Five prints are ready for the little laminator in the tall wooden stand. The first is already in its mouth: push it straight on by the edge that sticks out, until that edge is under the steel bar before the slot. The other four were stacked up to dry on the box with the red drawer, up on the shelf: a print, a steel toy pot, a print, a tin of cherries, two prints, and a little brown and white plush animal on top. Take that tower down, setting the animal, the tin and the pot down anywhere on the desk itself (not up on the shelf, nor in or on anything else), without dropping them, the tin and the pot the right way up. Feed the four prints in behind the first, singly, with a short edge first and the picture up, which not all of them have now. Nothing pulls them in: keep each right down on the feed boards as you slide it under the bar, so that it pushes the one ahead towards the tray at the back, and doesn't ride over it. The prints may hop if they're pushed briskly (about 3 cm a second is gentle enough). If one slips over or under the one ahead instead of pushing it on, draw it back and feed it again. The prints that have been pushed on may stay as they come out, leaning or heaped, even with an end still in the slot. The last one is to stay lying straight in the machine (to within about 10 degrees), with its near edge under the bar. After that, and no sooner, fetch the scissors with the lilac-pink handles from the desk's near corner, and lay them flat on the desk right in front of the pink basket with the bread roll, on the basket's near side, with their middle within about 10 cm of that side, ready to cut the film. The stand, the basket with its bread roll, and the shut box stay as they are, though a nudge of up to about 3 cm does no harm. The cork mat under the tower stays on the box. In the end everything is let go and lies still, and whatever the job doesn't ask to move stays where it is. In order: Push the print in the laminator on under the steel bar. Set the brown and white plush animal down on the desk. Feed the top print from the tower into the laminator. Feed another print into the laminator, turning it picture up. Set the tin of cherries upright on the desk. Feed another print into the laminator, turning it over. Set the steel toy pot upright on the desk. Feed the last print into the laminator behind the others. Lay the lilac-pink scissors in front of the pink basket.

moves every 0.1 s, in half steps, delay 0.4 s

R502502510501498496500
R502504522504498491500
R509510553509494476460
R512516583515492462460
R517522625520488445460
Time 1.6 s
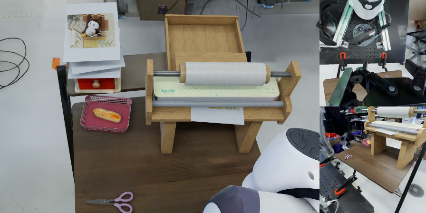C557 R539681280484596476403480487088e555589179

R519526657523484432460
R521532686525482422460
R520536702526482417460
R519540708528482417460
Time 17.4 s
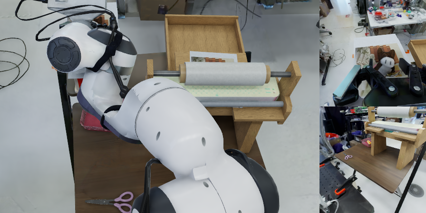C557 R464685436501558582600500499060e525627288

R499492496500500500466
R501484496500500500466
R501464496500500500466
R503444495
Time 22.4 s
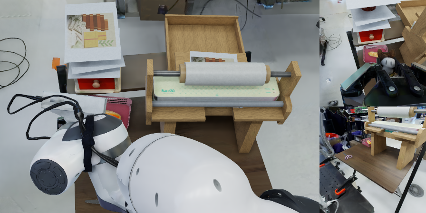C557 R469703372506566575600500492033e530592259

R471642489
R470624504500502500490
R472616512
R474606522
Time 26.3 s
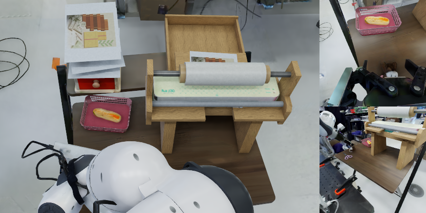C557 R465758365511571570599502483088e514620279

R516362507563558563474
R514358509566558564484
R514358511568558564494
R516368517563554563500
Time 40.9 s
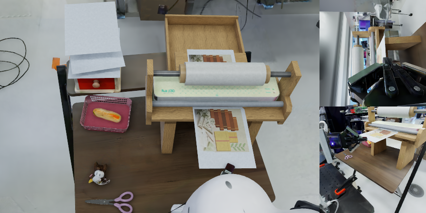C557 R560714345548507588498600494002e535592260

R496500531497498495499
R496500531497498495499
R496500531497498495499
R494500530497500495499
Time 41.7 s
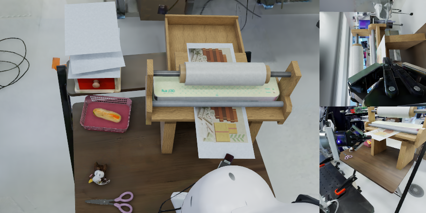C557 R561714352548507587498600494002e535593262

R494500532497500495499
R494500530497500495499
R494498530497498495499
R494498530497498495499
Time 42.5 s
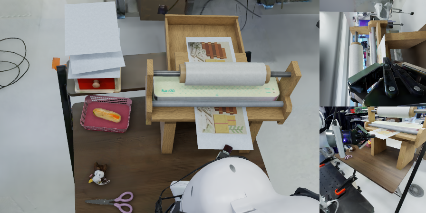C557 R561714359548507587498600494002e535595265

R492498532497500495499
R491498538499500494499
R491498545499498494499
R492498553499498494499
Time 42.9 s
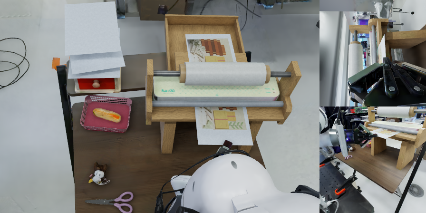C557 R561714362548507587498600494002e536596266

R491498557499498494499
R491498559499498494499
R490498561501498494499
R490498561501498494499
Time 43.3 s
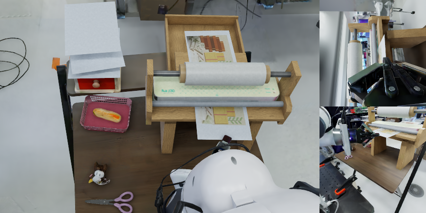C557 R561715366549507587498600494002e536597267

R488498562
R488496562501500494499
R487496560
R488496553
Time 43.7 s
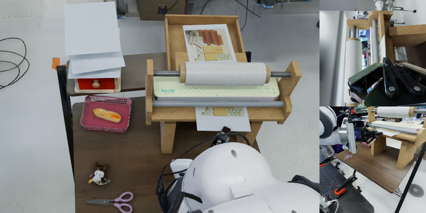C557 R561715373549506587498600494002e536599270

R489496545
R490496531
R490496520
R490496512
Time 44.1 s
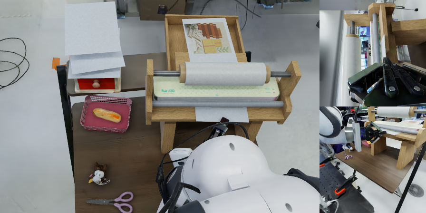C557 R561715381549505587498600495002e536602273

R489496508
R489494506
R489494506
R489496506
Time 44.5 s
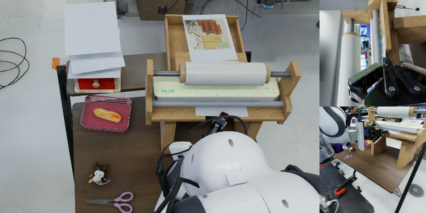C557 R561715385549504587498600496002e535604275

R491496504
R492498502
R494498499
R493498497
R495500497
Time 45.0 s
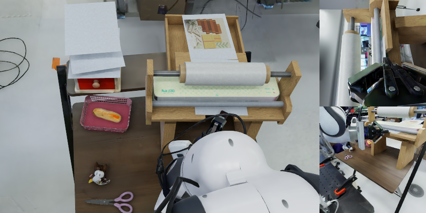C557 R560715386549504587500600495002e535604275

R497500496
hold
hold
R501498496
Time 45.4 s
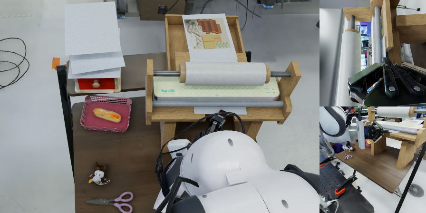C557 R560714386548504587500600495002e535604275

R503498495
R503498495
R503498495
R503498495
R503498495502500500531
R503498495502500500531
R504498497502500500527
R500492502504500501518
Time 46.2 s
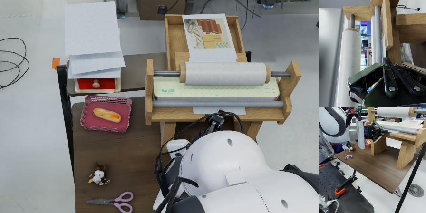C557 R559715386548504588501600495002e535604275

R501490494504500501510
R501492484
R502496467
R500498451
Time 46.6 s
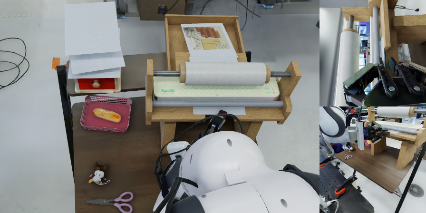C557 R559716385548505587501600494027e535604275

R500494457502498500500
R498488470502498498500
R495484485497492486468
R495482493493486473468
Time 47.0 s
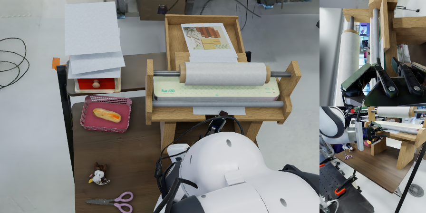C557 R560716383548504587502600494033e535604275

R491484498484478452471
R492488500479470437481
R492490500480472439490
R494492499483474444500
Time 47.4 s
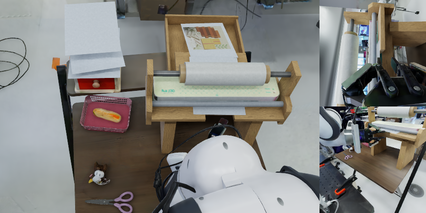C557 R560718379548504588506600492025e534604275

R493492505488480462500
R492492512493486475500
R492492520497490486500
R491494528498492492500
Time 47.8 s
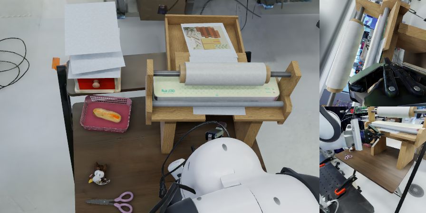C557 R559717378538501592534593485000e534603275

R492494534499494496500e482508504
R493496538e481512506
R493502538
R493506538
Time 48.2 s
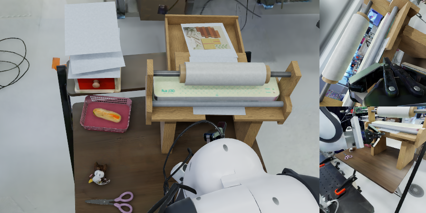C557 R559717379534501594546587483000e534603274

R497508537
R499508537
R499506537
R499506537
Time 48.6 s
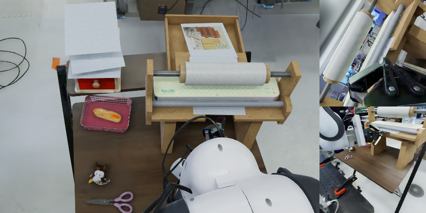C557 R558715382533499595548586484000e532604275

R500506539e484516509
R502506538e484516509
R501506535
R498506531
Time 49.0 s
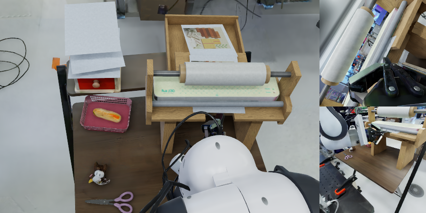C557 R558715385532499595548587485000e532605276

R499508525
R500508518
R501508516
R501506514
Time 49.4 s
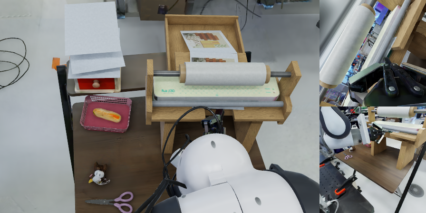C557 R558715389532499595548586484000e530606276

R500506512
R500504512
R500504510
R500502508
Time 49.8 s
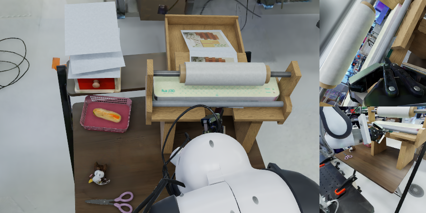C557 R557716390532499595549586485000e530607277

R499500506
R499500504
R499500504
R499500504
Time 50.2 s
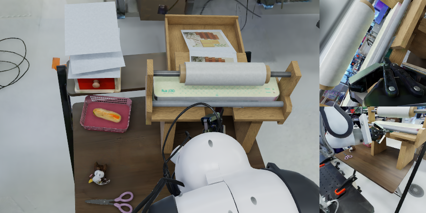C557 R558716391532500595548586483000e530607277

R499500504
R499500504
R499500504
R499500504
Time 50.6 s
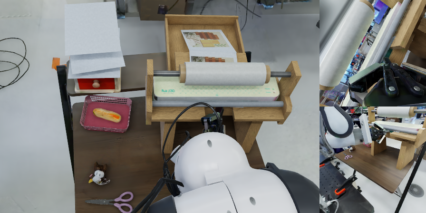C557 R558716391532501595548586483000e529607277

R499500504
R499500504
R499500494
R499500484
R499500453
R499502423
R492496396501498496500
R486484378500498492500
R464462389498494480530
R444444403494494471530
R413422421488490449527
